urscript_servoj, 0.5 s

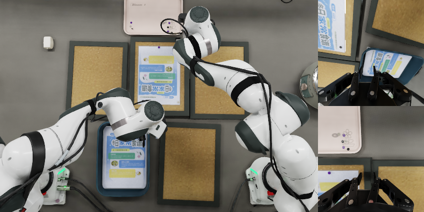R joints 42 48 -16 -82 15 128 25, 616 -150 54, -1 0 -100, -2 -100 0, 42. L joints -38 14 -25 -124 5 119 11, 214 100 135, -15 25 -96, -97 -23 9, 40. Camera 209 -1 1267, 9 0 -100, 0 -100 0
servoj([0.7407, 0.8445, -0.2725, -1.4345, 0.2553, 2.2409, 0.4311]) # right
rq_move(133) # right
servoj([-0.6572, 0.2411, -0.4413, -2.1669, 0.0927, 2.0802, 0.1894]) # left
rq_move(140) # left

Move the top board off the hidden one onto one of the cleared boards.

rq_move(135) # right
servoj([-0.6550, 0.1756, -0.3519, -2.2637, 0.0999, 2.2547, -0.1918]) # left
